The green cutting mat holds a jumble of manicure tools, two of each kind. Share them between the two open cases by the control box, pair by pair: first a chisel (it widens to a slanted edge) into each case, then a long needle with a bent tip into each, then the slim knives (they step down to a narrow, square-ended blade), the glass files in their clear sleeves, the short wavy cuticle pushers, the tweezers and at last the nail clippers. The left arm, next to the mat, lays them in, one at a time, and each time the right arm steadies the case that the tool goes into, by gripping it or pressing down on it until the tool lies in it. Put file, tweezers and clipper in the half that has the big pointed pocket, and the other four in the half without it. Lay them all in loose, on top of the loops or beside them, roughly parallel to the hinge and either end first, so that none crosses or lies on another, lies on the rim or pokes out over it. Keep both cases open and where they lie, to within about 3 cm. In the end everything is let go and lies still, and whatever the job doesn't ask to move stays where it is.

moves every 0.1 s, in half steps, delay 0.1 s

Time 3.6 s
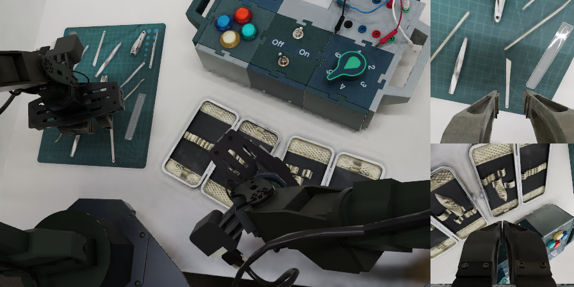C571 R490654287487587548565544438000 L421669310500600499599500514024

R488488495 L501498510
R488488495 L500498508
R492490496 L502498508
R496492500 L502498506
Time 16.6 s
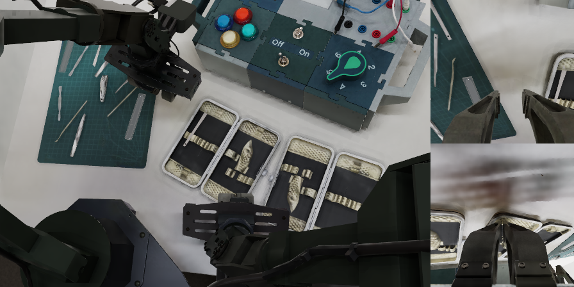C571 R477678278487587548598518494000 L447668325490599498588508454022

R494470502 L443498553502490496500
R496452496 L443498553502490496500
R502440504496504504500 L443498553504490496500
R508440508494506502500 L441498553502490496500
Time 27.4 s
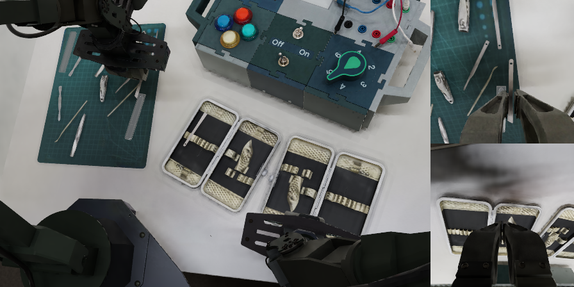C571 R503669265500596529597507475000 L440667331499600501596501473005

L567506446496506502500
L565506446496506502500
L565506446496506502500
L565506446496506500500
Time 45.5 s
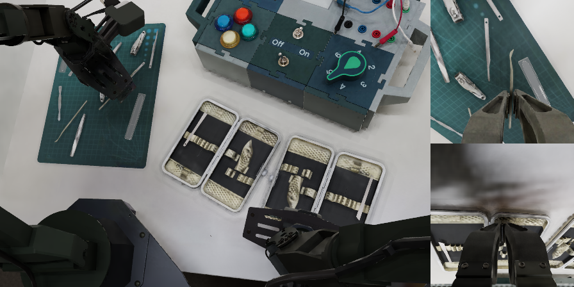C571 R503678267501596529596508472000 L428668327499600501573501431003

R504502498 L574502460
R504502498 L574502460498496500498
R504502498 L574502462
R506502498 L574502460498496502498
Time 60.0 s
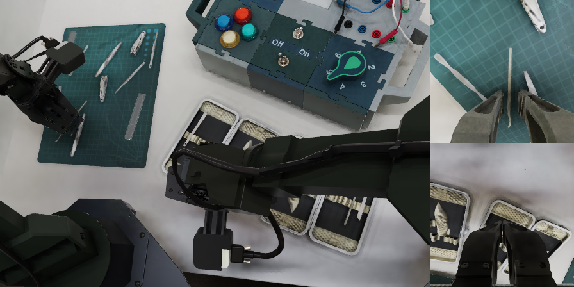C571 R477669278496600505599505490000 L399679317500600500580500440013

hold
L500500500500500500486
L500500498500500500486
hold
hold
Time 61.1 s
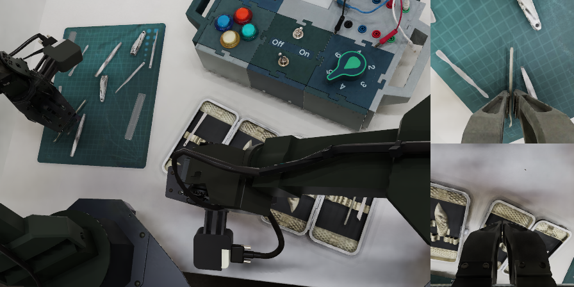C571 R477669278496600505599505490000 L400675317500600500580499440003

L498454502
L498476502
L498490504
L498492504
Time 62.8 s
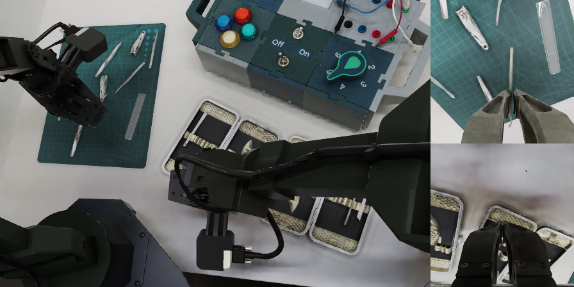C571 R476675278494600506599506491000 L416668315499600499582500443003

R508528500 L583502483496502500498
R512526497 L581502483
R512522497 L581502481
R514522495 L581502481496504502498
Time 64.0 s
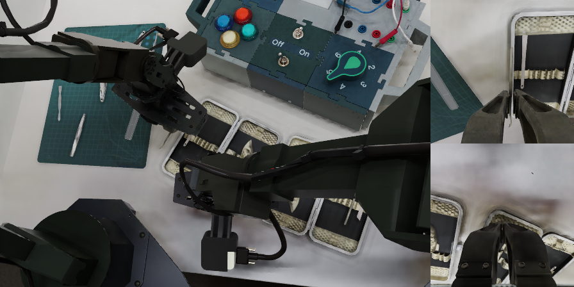C571 R476678277494600506599506491000 L455668308497600496583500445003

R508512498 L534516500
R510514497 L530514498
R508512498 L528516498498502502498
R508512498 L524518499
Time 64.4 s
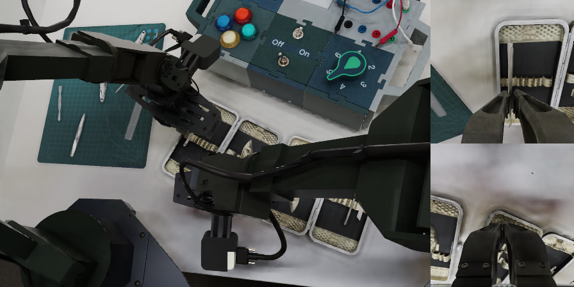C571 R476678277494600506599506491000 L460670307497600495584500446003

R508512498 L522518499
R508512498 L516512499
R508512498 L512514501
R508512498 L512516501500500500498
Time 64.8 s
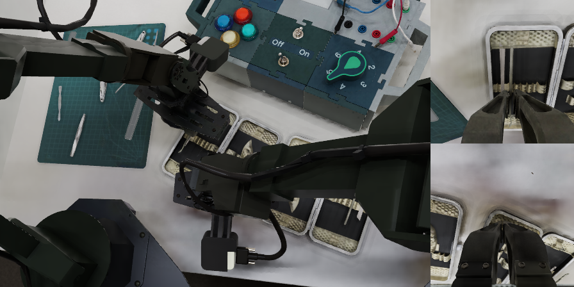C571 R476678277494600506599506491000 L462672307496600494584500446003

R508512498 L514516501
R508512498 L512516501
R508512498 L510516499
R508512498 L508512502
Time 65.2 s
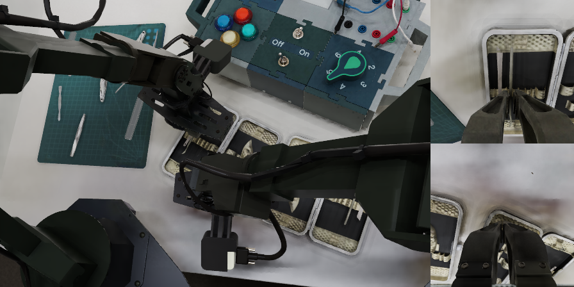C571 R476678277494600506599506491000 L462674307496600494584500446003

R508512498 L506508502
R508512500 L506506502
R508512498 L506504500
R510514499 L506504500
R508512498 L506506500
R510514497 L506504500
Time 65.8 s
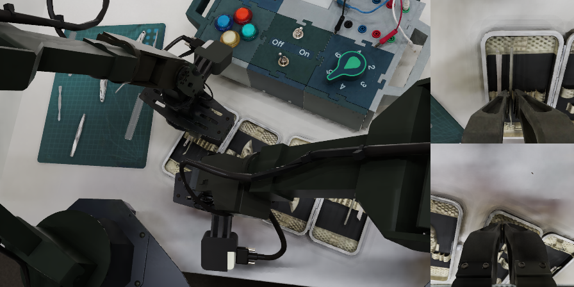C571 R476678277494600506599506491000 L463675307496600494584500446003

R508512498 L504502500
R508512498
R510514497
R508512498
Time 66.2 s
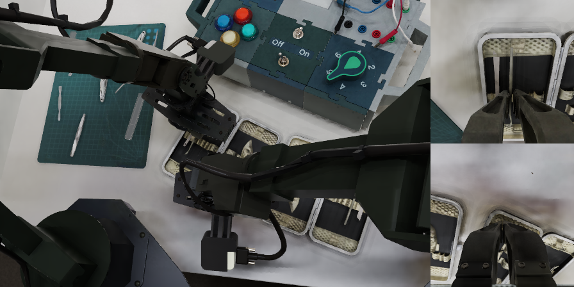C571 R476678277494600506599506491000 L463675307496600494584500446003

R508512498
R508512498 L500500500498500500514
R508512498 L500500500498500500508
R508512498
R508512498
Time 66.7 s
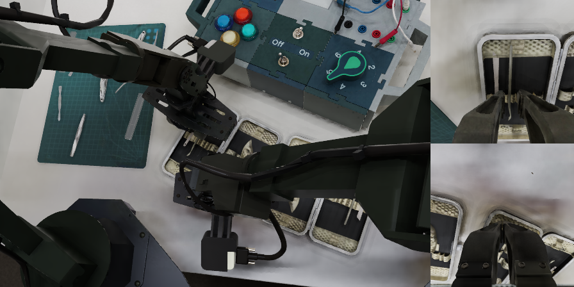C571 R476678277494600506599506491000 L464675307496600494584500446011

R510514497
R508512498
R508512498
R508512500 L494484506502502500500
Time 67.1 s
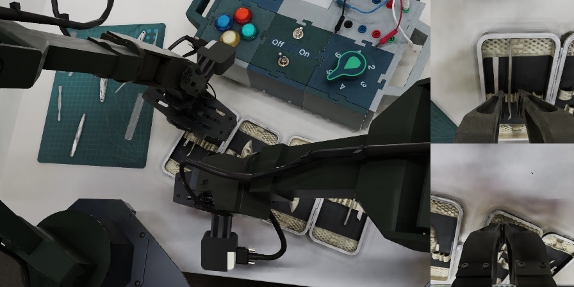C571 R476678277494600506599506491000 L464675307496600494584500446011

R508512500 L485470513502506500500
R510514497 L470462534504506498512
R510514497 L455460549504504498512
R508512498 L445470559504502498508
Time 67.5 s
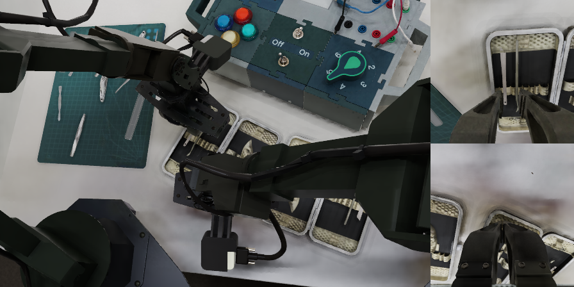C571 R476678277494600506599506491000 L460671309496600493581500442018

R508512498 L443478561504504498500
R508512498 L441486561506504498500
R508512498 L441490561506504498500
R508512498 L439496562504504498500
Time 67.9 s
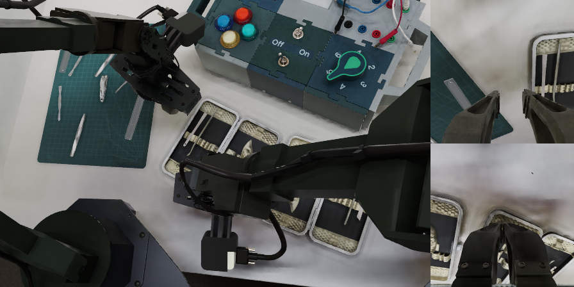C571 R476678277494600506599506491000 L451668319497600495579499439022

R508512500 L439498560
R508512498 L443500555502502498500
R508512498 L447498551504504498500
R508512498 L452502545
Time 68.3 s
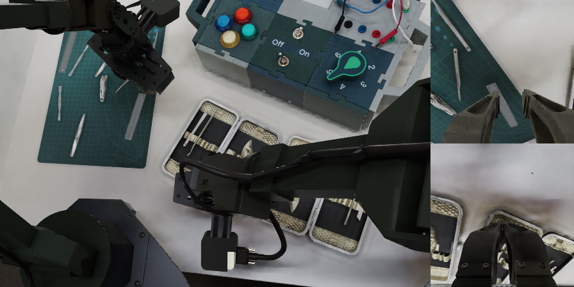C571 R476678277494600506599506491000 L441668329498600497577499436022

R508512498 L456502545502502500500
R508512498 L472502528
R510514497 L475502525502502498500
R508512498 L475504525502504498500
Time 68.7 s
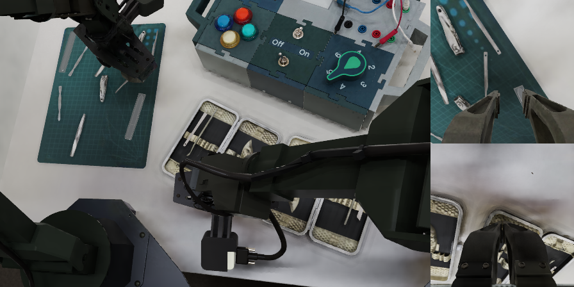C571 R476678277494600506599506491000 L434669334498600497575499434022

R508512498 L477504521
R508512498 L479504519504500500500
R508512500 L483506517502502500500
R508512498 L483504519
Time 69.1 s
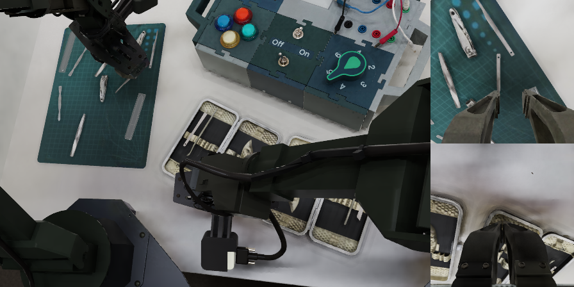C571 R476678277494600506599506491000 L431670337499600498573499432022

R508512498 L487502515504500500500
R508512500 L489502511504500498500
R508512498 L489506513504502498500
R508512498 L487508511
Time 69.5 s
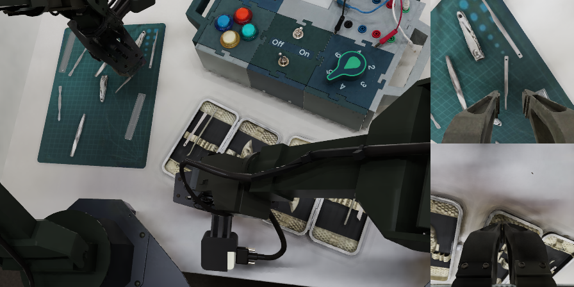C571 R476678277494600506599506491000 L430672339500600499571499430022

R508512498 L489506511
R508512498 L491506511
R508512498 L494502508
R508512500 L494500506
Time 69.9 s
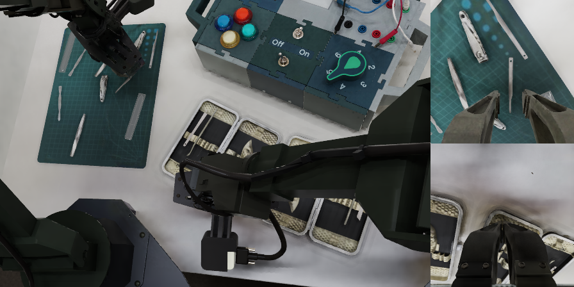C571 R476678277494600506599506491000 L429673340500600499571499430022

R508512498 L494496506
R510514497 L494496506
R508512498 L494496506
R508512498 L494496506
R508512498 L496498504
R508512498 L498498504
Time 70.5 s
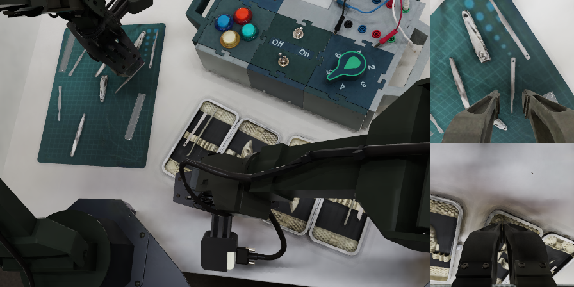C571 R476678277494600506599506491000 L428673340500600499572500430022

R508512498
R508512498
R508512498
R508512498
R510514497
R508512500
R508512498
R508512498 L500504496
R508512498 L498510494
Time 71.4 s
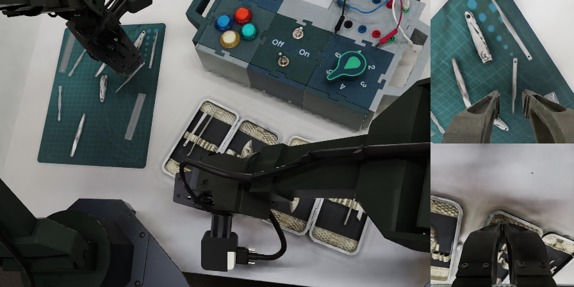C571 R476678277494600506599506491000 L428673341500600500572500430022

R508512498 L498512492
R508512498 L499518484
R508512498 L499522478
R508512498 L501520478
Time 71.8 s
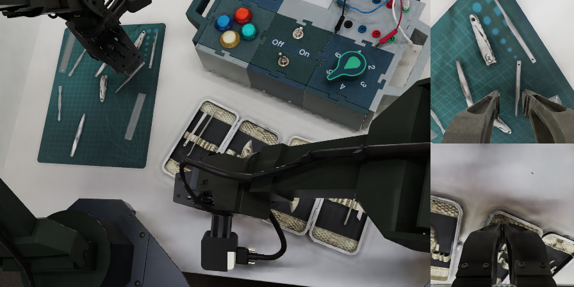C571 R476678277494600506599506491000 L428674341500600502572502431022

R508512498 L501522476494502500500
R508512498 L501524476494502500500
R508512498 L501522476
R508512498 L501522476
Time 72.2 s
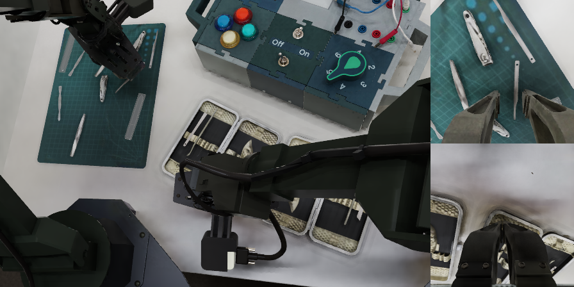C571 R476678277494600506599506491000 L428676340500600502572501430022

R508512498 L501524476
R508512498 L501522476
R508512498 L501522476
R510514497 L501524474
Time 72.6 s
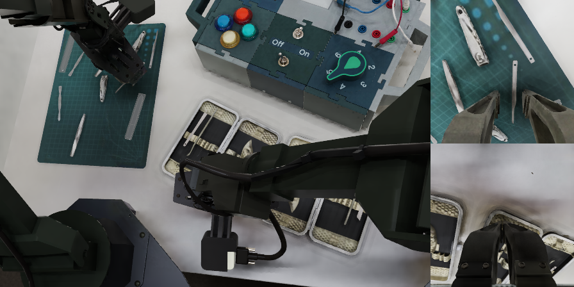C571 R476678277494600506599506491000 L428678339500600502572501430022

R508512498 L501522476
R508512498 L500500500500500500500
R508512498
R508512498 L500502496
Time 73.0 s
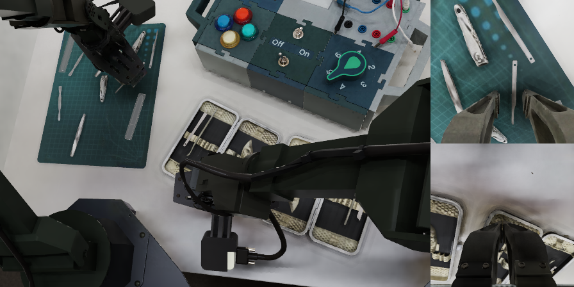C571 R476678277494600506599506491000 L428679339500600502572502430023

R508512498 L500502496
R508512498 L500502496500500500477
R508512498 L500500498500500500477
R508512500 L500502496498500500489
R508512498 L500502496
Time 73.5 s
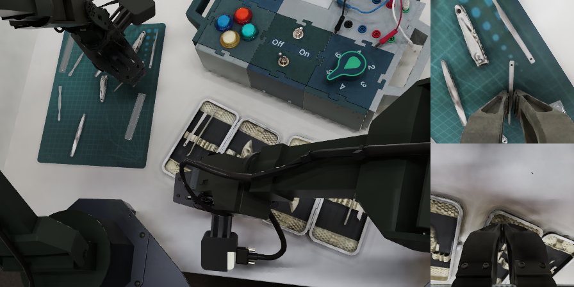C571 R476678277494600506599506491000 L428679339500600502572502430004

R508512498
R508512500
R508512498 L500482498500500500508
R510514497 L500460498
R508512498 L500442500
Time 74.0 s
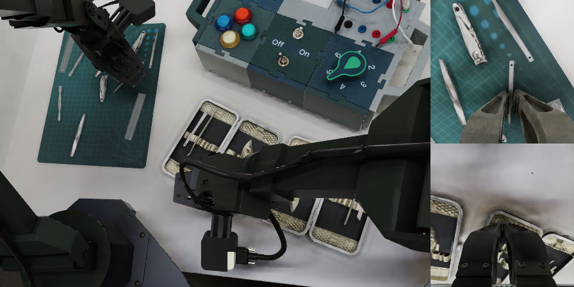C571 R476678277494600506599506491000 L428678339500600501572501430004

R508512500 L500432500
R508512498 L500454500
R508512498 L500476500
R508512498 L500490502
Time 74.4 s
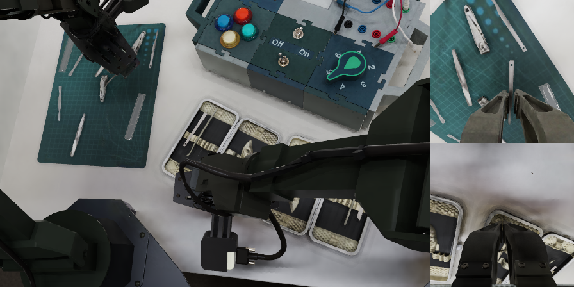C571 R476678277494600506599506491000 L428669338500600501572501430004

R508512498 L500492502
R508512498 L500492502
R508512498 L500494502
R508512498
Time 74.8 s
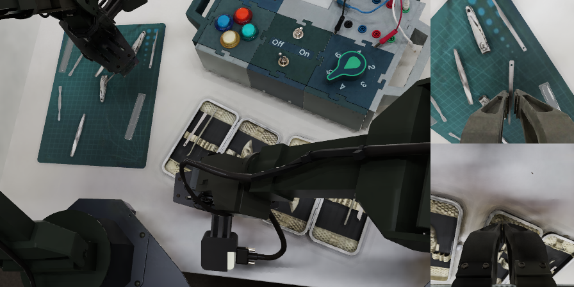C571 R476678277494600506599506491000 L428668339500600502572502430004

R508512500
R508512498
R508512498
R508512498 L515500485498498500500
R508512500 L531500474498496502500
R508512498 L550498463498496502500
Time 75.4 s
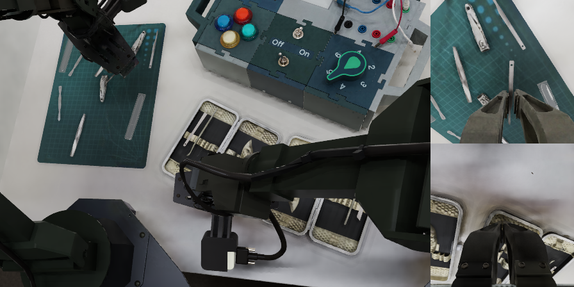C571 R476678277494600506599506491000 L428668337499600501573501432004

R508512498 L566500456498498502500
R508512498 L571502450498498504500
R508512498 L569502450498496504500
R508512498 L569502448498498504500
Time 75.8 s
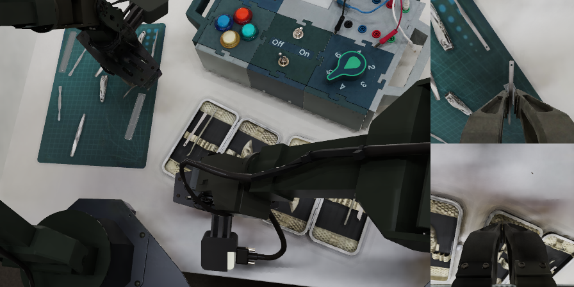C571 R476678277494600506599506491000 L438668330497600500576502435004

R508512500 L567502450498498502500
R508512498 L567502448498498502500
R508512498 L567502448498496502500
R508512498 L563502450498496504500
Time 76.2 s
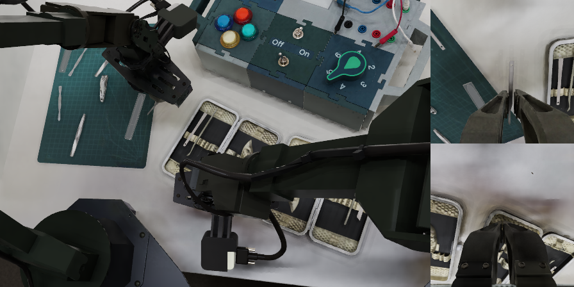C571 R476678277494600506599506491000 L451668320496600499579503438004

R508512498 L559504453498498504500
R508512498 L551508455496498504500
R508512498 L548512459496498504500
R508512498 L530510472
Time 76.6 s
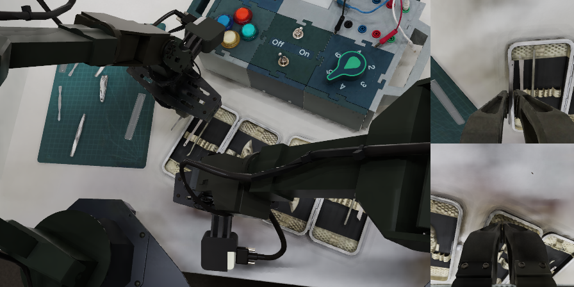C571 R476678277494600506599506491000 L461668313494600498581504441004

R508512498 L525516475496498502500
R508512498 L521520475496496504500
R508512498 L519520475496498504500
R508512498 L519520477496500504500
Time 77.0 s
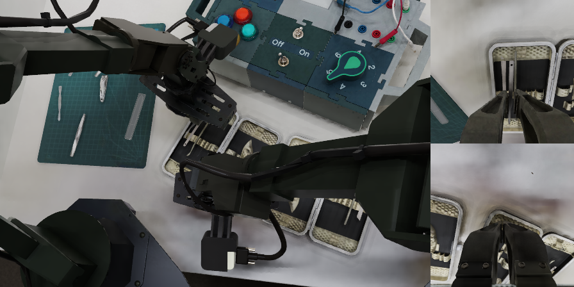C571 R476678277494600506599506491000 L464669311494600498582504443004

R508512498 L513524481496498504500
R508512498 L513524483
R508512498 L509518487
R508512498 L509518489496500502500
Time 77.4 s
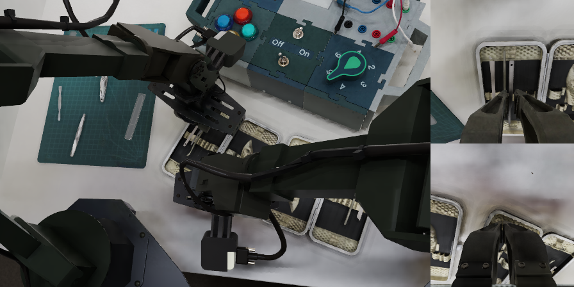C571 R476678277494600506599506491000 L467671308492600497583505445004

R508512498 L507520490
R508512498 L509522489496498504500
R508512500 L510520493
R508512498 L508520496
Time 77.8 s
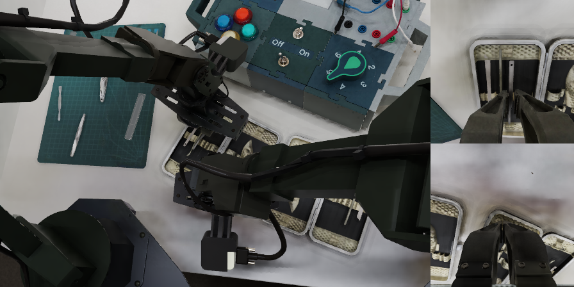C571 R476678277494600506599506491000 L467673307491599495584505446004

R510514497 L508514500
R508512498 L506512500
R508512500 L508508502
R508512500 L508508500
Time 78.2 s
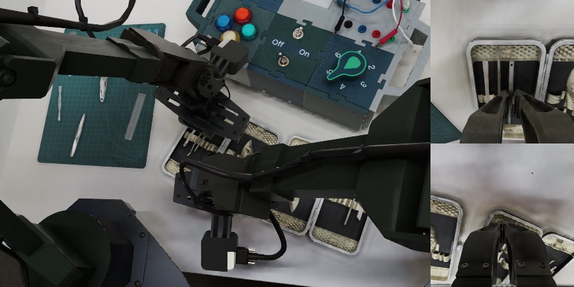C571 R476678277494600506599506491000 L467674306491599495584505446004

R508512500 L508508500
R510514497 L508508500
R508512498 L506506500
R508512498 L504502502
R508512498
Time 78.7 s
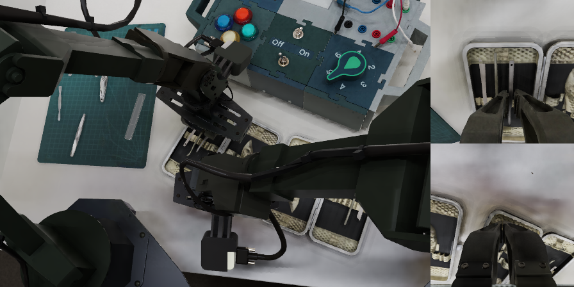C571 R476678277494600506599506491000 L468675306490599495584505445004

R508512498
R508512498
R508512498
R510514497 L498500498500500500514
R508512498 L498500498500500500508
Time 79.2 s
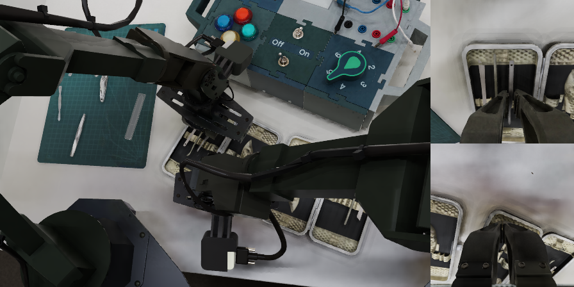C571 R476678277494600506599506491000 L468675307490599495584505445006

R508512498
R508512498
R510514497
R508512498
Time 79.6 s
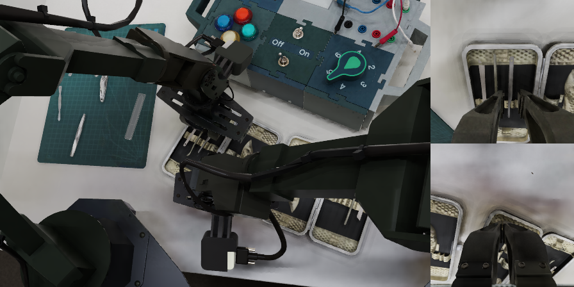C571 R476678277494600506599506491000 L468675307491599495584505445013

R508512498
R508512498 L494488502500496500500
R508512498 L488476505500492498500
R508512498 L477466517502490498509
R508512498 L464464528504488498509
R510514497 L454472535502488498506
